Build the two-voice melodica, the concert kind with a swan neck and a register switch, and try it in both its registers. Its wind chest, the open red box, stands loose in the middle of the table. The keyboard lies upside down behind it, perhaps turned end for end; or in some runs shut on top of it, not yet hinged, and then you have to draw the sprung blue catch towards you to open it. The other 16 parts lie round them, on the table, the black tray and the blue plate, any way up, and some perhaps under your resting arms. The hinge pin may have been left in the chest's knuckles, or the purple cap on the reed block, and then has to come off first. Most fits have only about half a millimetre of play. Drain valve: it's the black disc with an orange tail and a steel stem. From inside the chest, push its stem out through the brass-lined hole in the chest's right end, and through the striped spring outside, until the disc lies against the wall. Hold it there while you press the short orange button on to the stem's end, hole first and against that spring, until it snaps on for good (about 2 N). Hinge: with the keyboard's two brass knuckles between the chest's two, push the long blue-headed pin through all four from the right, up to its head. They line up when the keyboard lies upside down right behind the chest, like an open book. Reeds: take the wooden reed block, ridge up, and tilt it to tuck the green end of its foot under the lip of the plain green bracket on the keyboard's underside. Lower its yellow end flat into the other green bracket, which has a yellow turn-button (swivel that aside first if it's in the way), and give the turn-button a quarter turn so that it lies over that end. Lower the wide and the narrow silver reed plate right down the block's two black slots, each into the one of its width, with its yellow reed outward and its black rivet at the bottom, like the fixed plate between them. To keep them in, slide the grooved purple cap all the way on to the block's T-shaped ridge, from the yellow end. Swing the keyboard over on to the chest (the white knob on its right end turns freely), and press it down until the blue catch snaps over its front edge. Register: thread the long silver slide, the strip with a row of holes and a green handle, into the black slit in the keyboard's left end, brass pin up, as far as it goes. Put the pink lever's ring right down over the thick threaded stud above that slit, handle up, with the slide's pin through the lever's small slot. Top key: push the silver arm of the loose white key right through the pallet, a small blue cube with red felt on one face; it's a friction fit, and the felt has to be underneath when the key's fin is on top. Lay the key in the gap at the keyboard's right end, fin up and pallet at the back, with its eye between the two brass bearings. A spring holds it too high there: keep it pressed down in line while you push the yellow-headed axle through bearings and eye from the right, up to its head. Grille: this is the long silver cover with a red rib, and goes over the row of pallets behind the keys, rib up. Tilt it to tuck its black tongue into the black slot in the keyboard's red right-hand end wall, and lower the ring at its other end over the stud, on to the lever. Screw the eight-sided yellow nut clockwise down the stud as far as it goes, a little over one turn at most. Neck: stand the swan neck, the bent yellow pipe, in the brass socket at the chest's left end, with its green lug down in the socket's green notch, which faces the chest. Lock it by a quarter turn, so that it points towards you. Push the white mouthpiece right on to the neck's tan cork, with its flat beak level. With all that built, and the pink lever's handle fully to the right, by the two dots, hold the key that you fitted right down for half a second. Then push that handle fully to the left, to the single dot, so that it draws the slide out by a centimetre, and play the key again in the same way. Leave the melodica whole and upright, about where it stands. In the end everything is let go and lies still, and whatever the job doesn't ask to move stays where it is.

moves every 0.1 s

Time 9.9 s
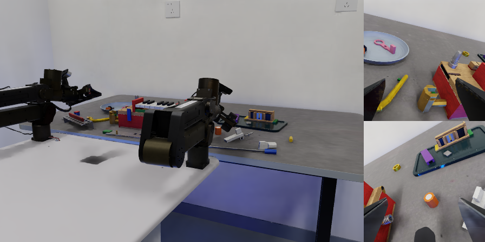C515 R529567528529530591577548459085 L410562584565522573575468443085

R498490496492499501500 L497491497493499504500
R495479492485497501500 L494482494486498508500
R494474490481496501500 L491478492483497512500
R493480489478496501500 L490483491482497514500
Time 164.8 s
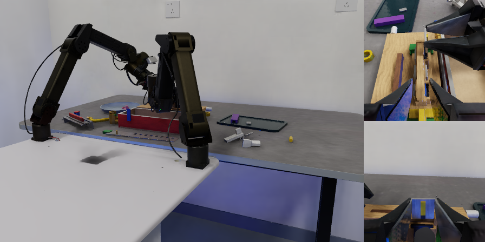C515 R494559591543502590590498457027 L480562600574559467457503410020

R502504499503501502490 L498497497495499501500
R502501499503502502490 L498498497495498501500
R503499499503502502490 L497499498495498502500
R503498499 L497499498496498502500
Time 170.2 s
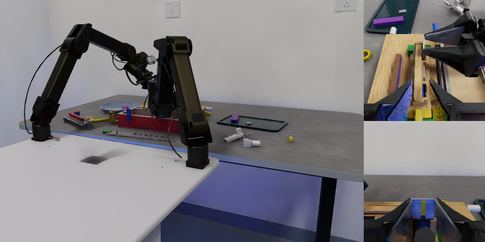C515 R494563591544500590590500456027 L479561599574558465458499409020

R499505500
R499506500
R499507500
R499505500
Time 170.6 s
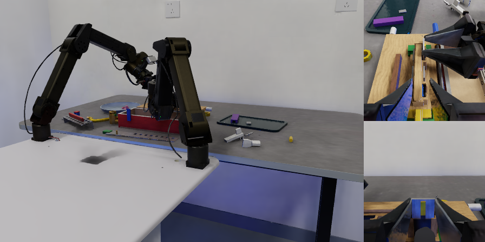C515 R494563591545498589589501455027 L479561599574558465458499409020

R499505500
R499505500
R500505500
R500505500
R499505500
R499505500
R500505500
R500505500
R499505500
R499505500
R499505500
R500505500
R499505499
R499504499
R499504499
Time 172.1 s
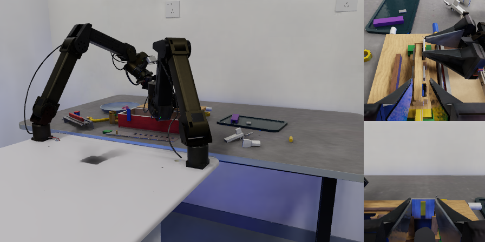C515 R494564591544499590590501456027 L479561599574558465458499409020

R499503499
hold
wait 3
R499503500
R500504500
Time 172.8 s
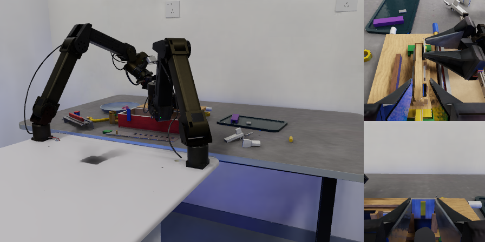C515 R494565590544500590590500456027 L479561599574558465458499409020

R499504500
R500502500
R500501500
hold
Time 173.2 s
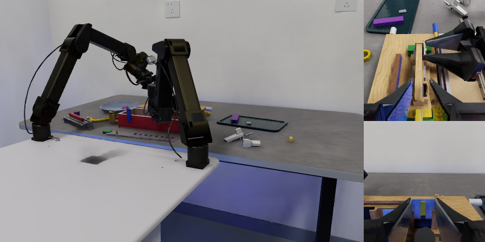C515 R494566590544500590590500456027 L479561599574558465458499409020

hold
hold
R499500500500500501514
R500500500500500501511
R499500500500500500509
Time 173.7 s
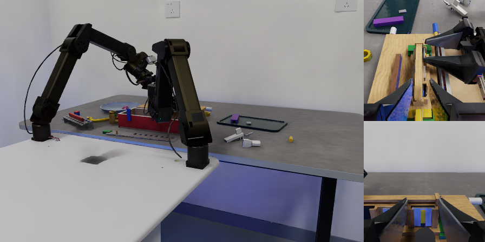C515 R494566590544500590590501456037 L479561599574558465458499409020

hold
hold
hold
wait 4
R496496491 L498497495506500501520
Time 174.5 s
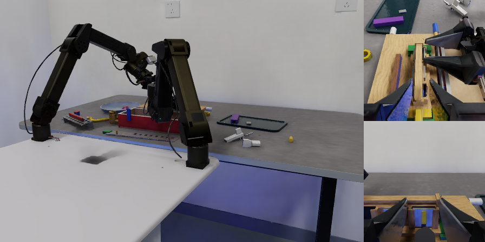C515 R493566590544500590590500456038 L479561599574558466458499409024

R491492481 L496494490512499502520
R495490478497500498500 L494492490516498502511
R503491479494500496500 L496492489516498502500
R519499487488500493500 L495494491516497501500
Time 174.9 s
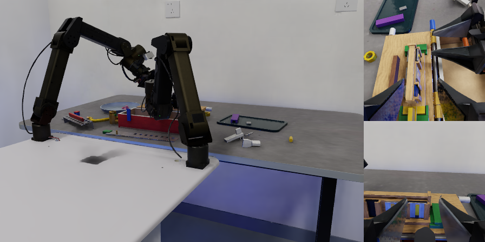C515 R493563582544503590590495456038 L476557594573565478460515410040

R529505495484500491500 L494494492516496500500
R535509500481499491500 L495492492516495499500
R534510501480497491500 L495491492516495498500
R533511500479496493500 L495491492516494497500
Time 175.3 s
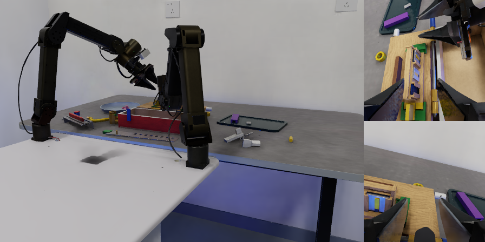C515 R507565581546519587588475459038 L473554590575566494464533413040

R533511500479497495500 L495491492516493496500
R534511499478497497500 L496489492515492494500
R534512498478497499500 L496488493514492493500
R534512498478498501500 L496487493513492492500
